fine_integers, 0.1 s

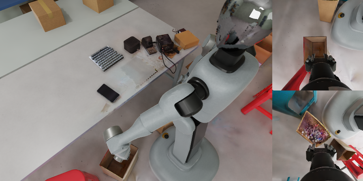R 288 -197 -322, 14 35 -93, -68 71 17, 49. L 207 426 -333, 17 -11 -98, -94 -33 -12, 49. Camera -152 625 1105, 42 -39 -82, -68 -74 0
28772,-19698,-32151,-10159,26643,4141,4939,20655,42585,-33348,-25338,18188,-3235,4890

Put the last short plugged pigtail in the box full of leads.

28813,-19487,-31854,-10016,26659,4247,5012,20645,42569,-33354,-25323,18201,-3234,4964
